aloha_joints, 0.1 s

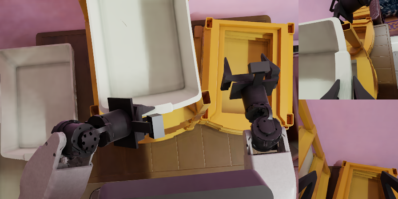R joints 30 -3 -2 126 -4 -27 1, 455 -233 392, 94 2 -35, 2 -100 -2, 89. L joints -9 25 -19 -143 -36 36 77, 323 13 519, 28 -69 -66, -93 -3 -36, 17. Camera 163 32 1482, 19 -2 -98, -9 -100 0
[-0.153, 0.445, -0.340, -2.503, -0.630, 0.623, 1.343, 0.19, 0.520, -0.051, -0.034, 2.192, -0.075, -0.464, 0.009, 0.99]

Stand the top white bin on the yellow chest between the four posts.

[-0.157, 0.435, -0.339, -2.476, -0.626, 0.635, 1.360, 0.00, 0.520, -0.051, -0.034, 2.192, -0.075, -0.464, 0.009, 0.99]
